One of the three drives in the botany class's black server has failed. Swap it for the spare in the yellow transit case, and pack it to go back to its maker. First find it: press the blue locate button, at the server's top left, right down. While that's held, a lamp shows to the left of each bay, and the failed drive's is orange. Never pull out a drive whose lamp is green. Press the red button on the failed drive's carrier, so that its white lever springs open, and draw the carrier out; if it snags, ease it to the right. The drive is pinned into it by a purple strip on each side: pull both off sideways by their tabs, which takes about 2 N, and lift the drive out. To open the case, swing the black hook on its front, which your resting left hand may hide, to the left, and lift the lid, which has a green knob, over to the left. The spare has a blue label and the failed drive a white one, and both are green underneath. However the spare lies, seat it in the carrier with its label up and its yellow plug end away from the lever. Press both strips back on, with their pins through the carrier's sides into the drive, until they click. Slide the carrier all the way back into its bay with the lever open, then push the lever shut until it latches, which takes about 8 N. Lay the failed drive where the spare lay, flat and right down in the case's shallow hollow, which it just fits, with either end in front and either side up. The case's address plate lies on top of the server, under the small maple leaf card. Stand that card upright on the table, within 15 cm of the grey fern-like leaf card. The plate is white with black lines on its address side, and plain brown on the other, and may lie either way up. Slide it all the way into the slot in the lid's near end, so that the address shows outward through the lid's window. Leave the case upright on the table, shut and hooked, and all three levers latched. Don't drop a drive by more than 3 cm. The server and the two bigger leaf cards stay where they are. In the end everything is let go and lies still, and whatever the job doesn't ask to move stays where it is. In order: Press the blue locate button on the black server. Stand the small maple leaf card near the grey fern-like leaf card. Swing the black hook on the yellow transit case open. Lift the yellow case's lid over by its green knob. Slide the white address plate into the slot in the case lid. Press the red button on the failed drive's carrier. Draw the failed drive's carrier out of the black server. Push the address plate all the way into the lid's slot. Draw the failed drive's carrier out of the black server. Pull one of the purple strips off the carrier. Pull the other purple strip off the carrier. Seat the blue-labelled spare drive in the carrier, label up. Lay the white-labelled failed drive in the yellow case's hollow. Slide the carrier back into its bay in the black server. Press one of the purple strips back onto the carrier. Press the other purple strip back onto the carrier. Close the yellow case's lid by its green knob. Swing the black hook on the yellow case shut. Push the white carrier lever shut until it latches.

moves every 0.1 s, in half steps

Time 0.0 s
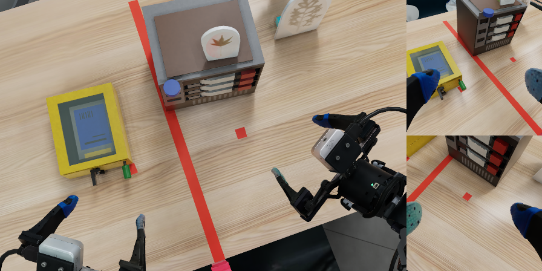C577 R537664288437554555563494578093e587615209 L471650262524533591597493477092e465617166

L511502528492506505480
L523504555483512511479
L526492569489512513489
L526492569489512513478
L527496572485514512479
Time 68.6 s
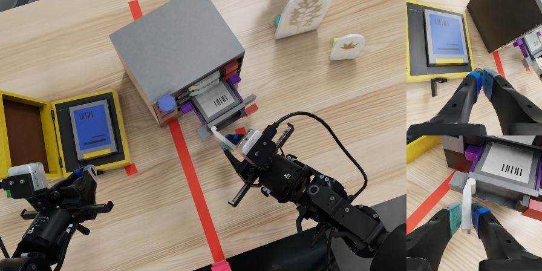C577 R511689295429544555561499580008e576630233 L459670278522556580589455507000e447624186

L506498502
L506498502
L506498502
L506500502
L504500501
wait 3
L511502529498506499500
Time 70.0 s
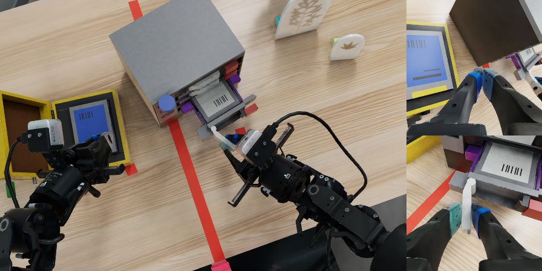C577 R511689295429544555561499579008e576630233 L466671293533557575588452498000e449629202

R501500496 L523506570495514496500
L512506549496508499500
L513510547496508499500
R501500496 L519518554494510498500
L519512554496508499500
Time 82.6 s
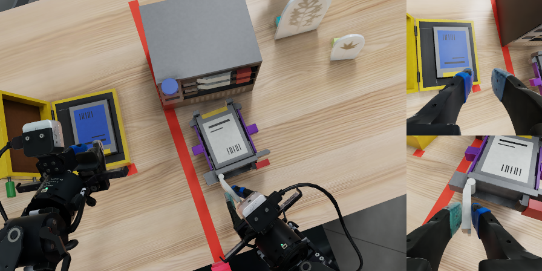C577 R514690272439546565573500568008e578627218 L460665286507571570596477513020e440622198

R495500496501462498493
R495498502503464499493
R496500501503464499493
R496502501501464498493
R496504501501464498493
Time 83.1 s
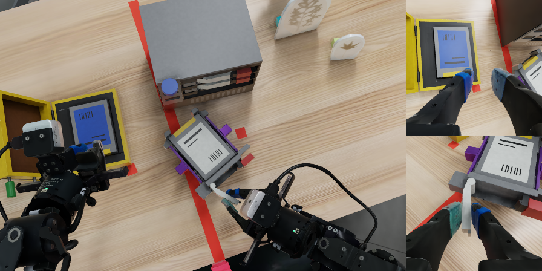C577 R511690270421546541546500589008e583625227 L460665286507571570597477513020e440622198

R497502501501464498493
R497502501501464498493
R497502501503464499493
R497502503502466501493
R497502503500466500493
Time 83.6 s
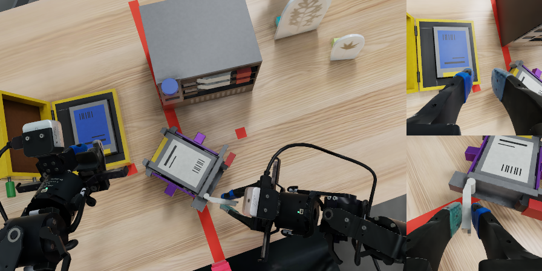C577 R509690268412546511512499599008e584624237 L460665286507571570597477513020e440622198

R498502506501468498493 L508506471489500502500
R497500508501472498493 L517514442475500504500
R497500508500480500493 L522514444475502504500
R497500508500480500493 L522512444477502504500
R498502506500476500493 L524514434473502505500
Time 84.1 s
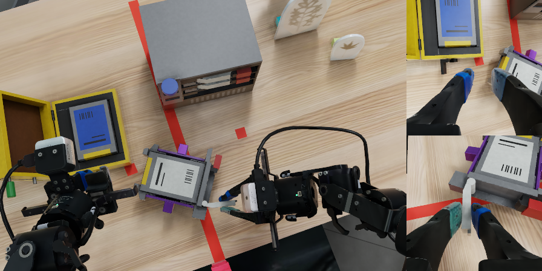C577 R508691266413547488486499599008e582625245 L463668274503583555597484518020e439620195

R497500508500480500493 L521514442478502503500
R493502508500480500493 L527516448478502503500e512508490
R490506503499476502493 L530522441473500505500e520516492
R492504505499482502493 L535516457481500499500
R492510505500484500493e472498543 L538520465483502500507
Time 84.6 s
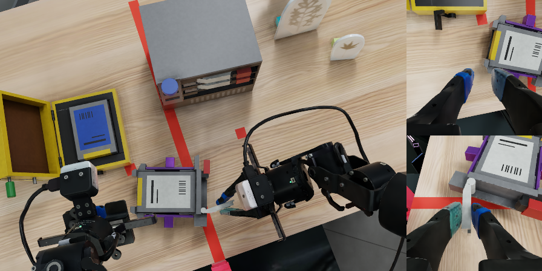C577 R507693264417547469465500594008e576625252 L468673261499593538598493521021e442622194

R490520503500478500493e458500544 L547530459478500503507
R490522503502476501493 L553532460477500500500e541536504
R489520507502484501493 L551534470478502501508e552540504
R491520507500488500493 L553540472479500499507
R492520505500488500493 L552538474481500499500
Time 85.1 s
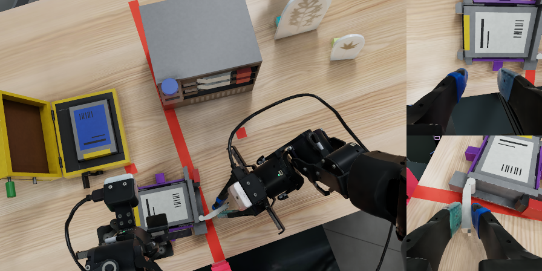C577 R505698261425547453447500585008e566627259 L480681253497598521598499521033e450629196

R491516507502492501493 L539528480487500502500
R493510512 L528522489491500501505e544520495
R496506511 L521522489492500499505e546518489
R496506511 L521524484491498497500
R497506509 L514518490494500500500
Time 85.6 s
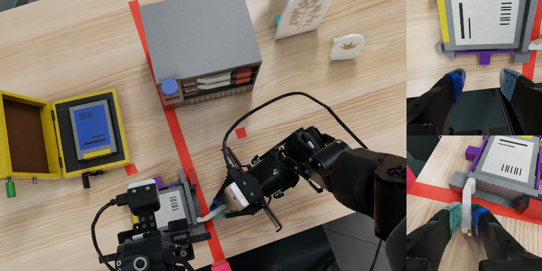C577 R504700261426546451444500583008e560628260 L486687250496599514598501522037e459633196

R498506510e488508491 L513514494
R500508511e488508491 L513512494496500499500e538510488
R496508511500508500493 L512512496e548510485
R501508509501506498493 L514512490494498498500
R501508509 L510512491494500500500
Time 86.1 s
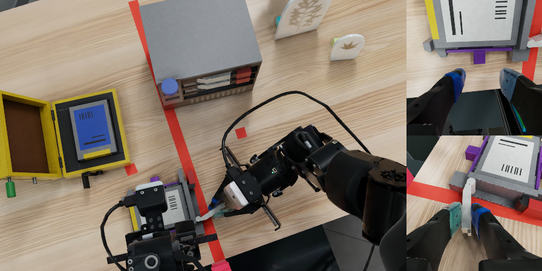C577 R503700262426545450444499583008e558629259 L488690250495599512598503522037e465635194

R501508509 L508506496
R502508507 L507502498e519502494
R502508507 Le517502493
R500506506 L505500498
R502506505
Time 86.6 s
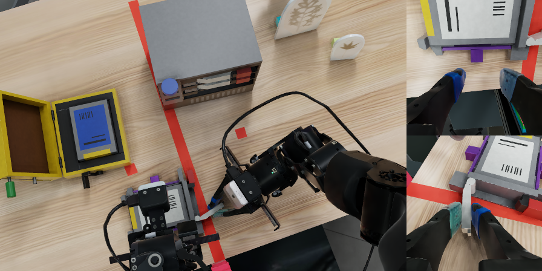C577 R503700262425545451445499584008e557629259 L488690249495599511598503521037e468635194

R503506503
R503506503
R503504503
R504504501
R502504501
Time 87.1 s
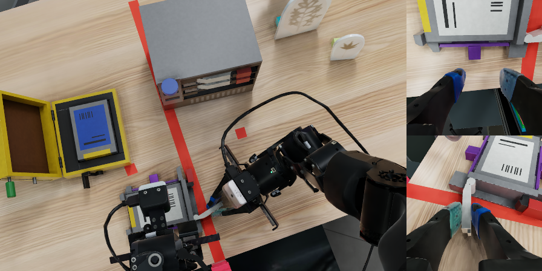C577 R503700262425545452446499584008e557629259 L489690249495599510598503521037e468635194

R504504501
R504504499
R504504499
R504504499
R504504501
R504504499
R504504499
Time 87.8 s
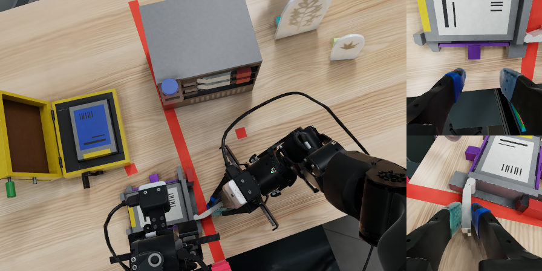C577 R503700262424544452446499584008e557629259 L489690249495599510598503521037e468635194

R503504499
R503502499
R502502501 L490506503496498499500
R504502501 L480512508492496499500
R504502501 L482524508494496500500
R504504499 L494530506e525504501
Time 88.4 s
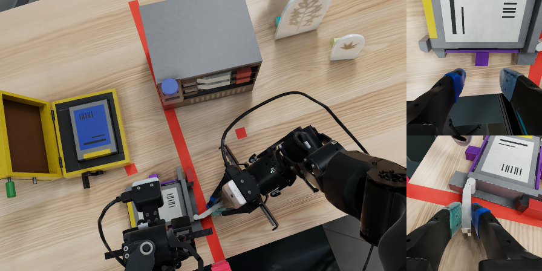C577 R503700262425545452446499584008e557629259 L486694250496600506597503523037e468636196

R504504499 L500536500e529504496
R503502499 L503538497
R503502499 L499524496499500502463
R502502501 L499508497500500500463
L499500502502500501477
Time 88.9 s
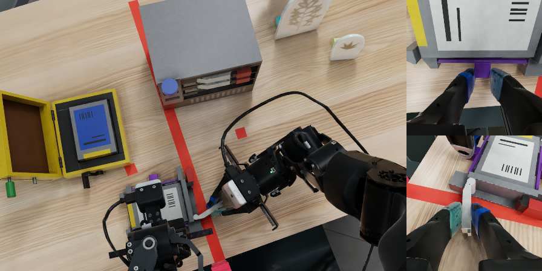C577 R502700262425545452446499584008e557629259 L486699250496600505597503523015e472636196

R504502501 L497500501502500501486
R504502499 L499500502502500501486
R503502499 L497500501502500501486
R504502499
hold
L502500488
L505500474
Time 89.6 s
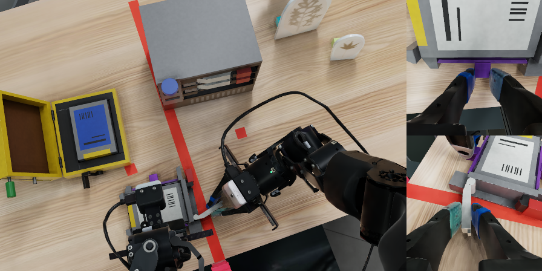C577 R502700262425545452445499584008e557629259 L486699250495600508597503523015e472636195

L507498462
R503502503 L513500454
R504504506 L509500469e513494477
R504502506 L502500488e512498491
R502502505 L501498496498500499524
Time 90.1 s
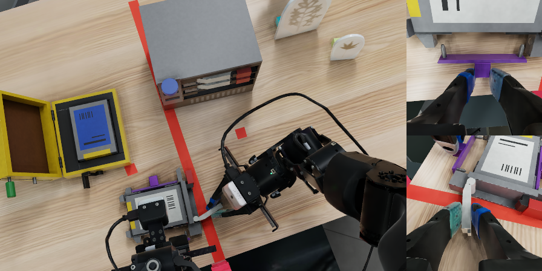C577 R502700262425544451445499584008e557629259 L488699244496600507597503523017e473635189

R503502503 L501500496498500499524
R503502503 L501500496498500499518
R503502503
R503502503
R503502503
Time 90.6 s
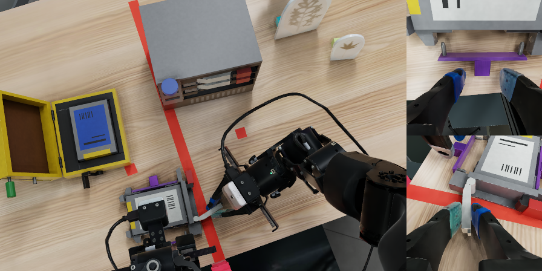C577 R502700262425544451445499584008e557629259 L488699243496600507597503523037e473635189

R503502503
R503502503
R503502503
R503502503 L500480500
R503502503 L502462501
R503502503 L495452513
R503502503 L489454517
R503502503 L476466542504500501500e502508524
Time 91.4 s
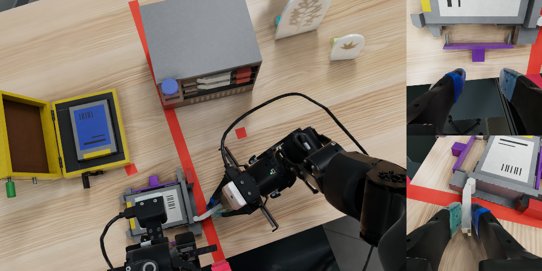C577 R502700262425544451445499584008e557629259 L487690245497600505598502522037e472635190

R503502503 L466478564508500503500e500512542
R503502503 L467486561508500503500
R503502503 L474492559
R503502503 L480494567502500501500
R503502503 L483492564
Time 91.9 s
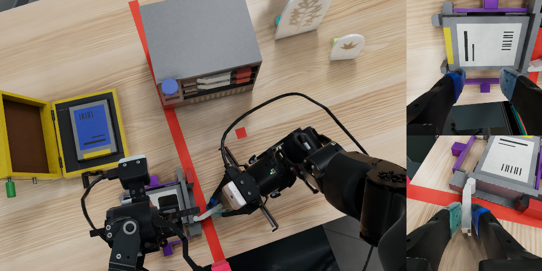C577 R502700262425544451445499584008e557629259 L481687260495599510598503522037e471637202

R503502503 L490496558
R503502503 L497500554
R503502503 L501498551e483496551
L500498542e478494543
R504502501 L491500524
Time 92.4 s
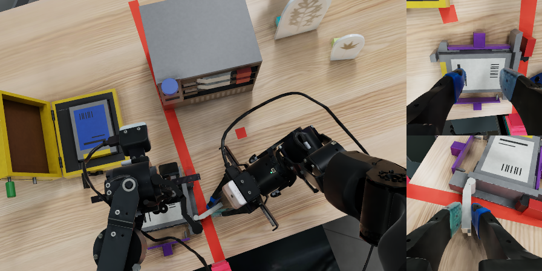C577 R503700262425545452446499584008e557629259 L481687272496599509598502521037e470636213

L491506518
L496510518
L498510518
L501508520e485494518
L500508517e483494517
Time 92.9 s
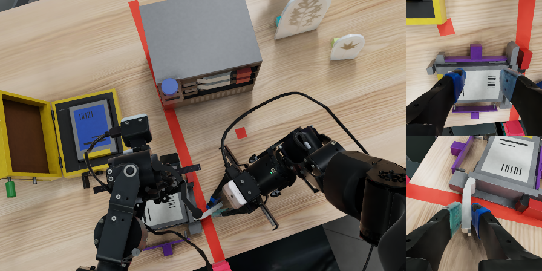C577 R503700262425545452446499584008e557629259 L482689275497600509598501521037e469636217

L490508516
L489508513
L497506509
L500502506
L501500504e490498503
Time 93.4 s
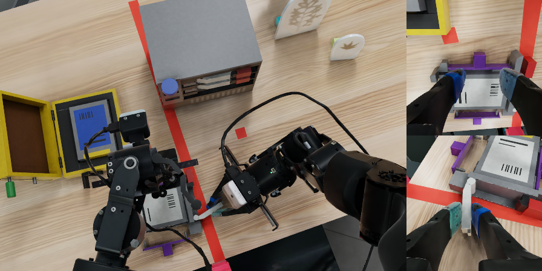C577 R503700262425545452446499584008e557629259 L481690277496600509598502522037e468635220

hold
L492500504
L489500502
L493500502
L496500501
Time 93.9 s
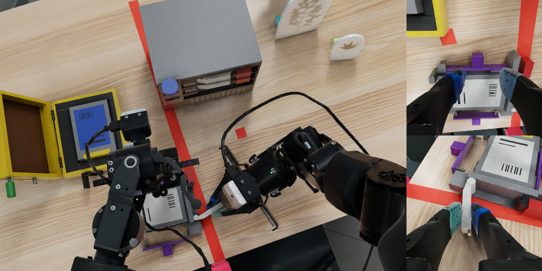C577 R503700262425545452446499584008e557629259 L481690278496599509598502522037e467635220

hold
hold
hold
L499516502503500503500
L497534501
L502546494
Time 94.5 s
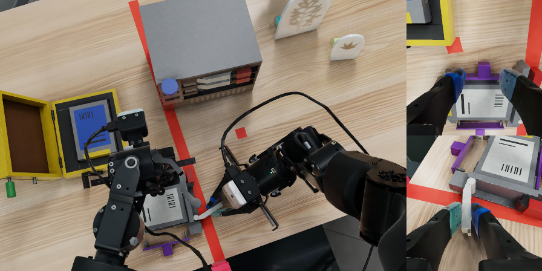C577 R503700262425545452446499584008e557629259 L479694279492599512597505522037e468635220

L509548493
L508528495498502499463
L506510494498502499463
L507500498500500500478
L501500498500500500486
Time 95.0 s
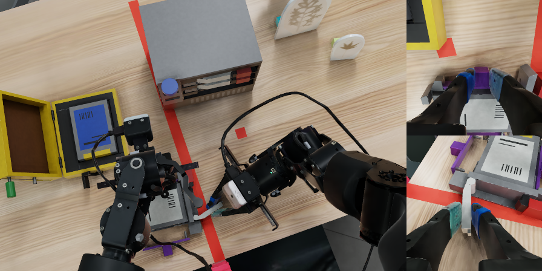C577 R503700262425545452446499584008e557629259 L480699278493599511598504522015e469635221

L503502497498500499486
L503502497498500499486
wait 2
L498500512
L496500522
L492500527
L488498532e490486533
